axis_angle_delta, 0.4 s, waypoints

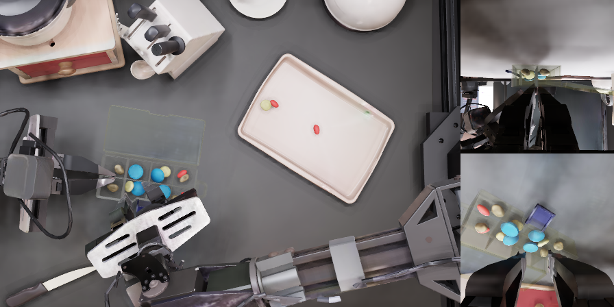R -31 71 46, 38 17 -91, -46 89 -2, 23. L -5 114 37, -9 -90 -44, 100 -10 0, 0. Camera -2 19 702, 4 -12 -99, -1 -99 12

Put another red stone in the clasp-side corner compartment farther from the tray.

right position: 3.1 -16.3 1.5; rotation: -0.32 0.88 -0.35 12.2; gripper: 2.3
left position: 0.1 0.9 -1.0; rotation: 1.00 0.01 0.07 2.4; gripper: 0.0
